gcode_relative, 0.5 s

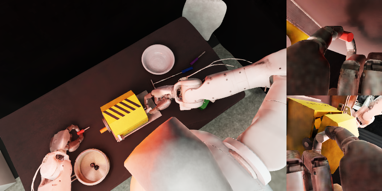R 317 -88 154, -20 75 -64, -84 20 50, 14, tips -48 -82 194, -46 -103 194, -28 -77 96, -8 -81 89, 10 -88 81. L 453 231 35, 3 -52 -85, 99 11 -3, 12, tips -48 83 191, -48 103 192, -29 79 95, -10 81 92, 9 87 81. Camera 188 45 1038, 22 -17 -96, -61 -79 0

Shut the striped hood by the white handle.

T1 G91 G1 X-2.7 Y0.6 Z-7.7 A0.0 B0.0 C0.0 S0.0
T2 G91 G1 X0.0 Y0.0 Z0.0 A0.0 B0.0 C0.0 S0.0
